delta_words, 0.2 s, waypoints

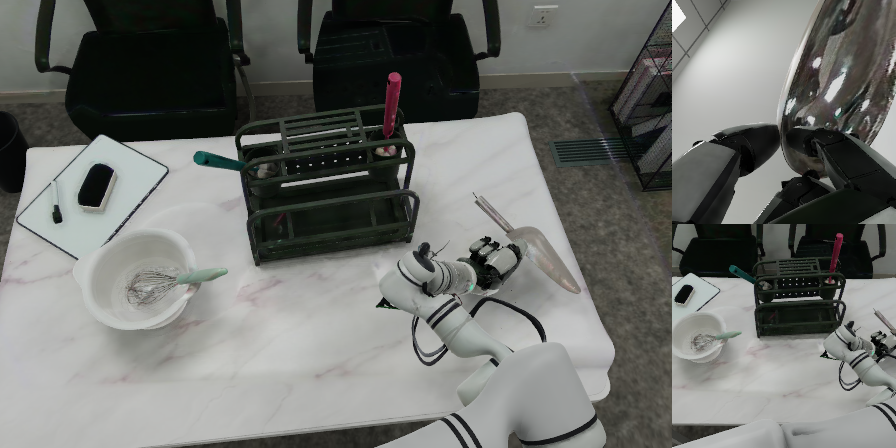R 371 967 519, 76 -29 58, 22 96 19, 3, tips 30 78 155, 28 105 162, 8 89 98, -11 88 90, -30 88 85. Camera 1081, 0 86 51, 100 0 0

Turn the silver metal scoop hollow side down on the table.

R right 1 down 20 away 1 tipnear 1 ccw 1 close 3
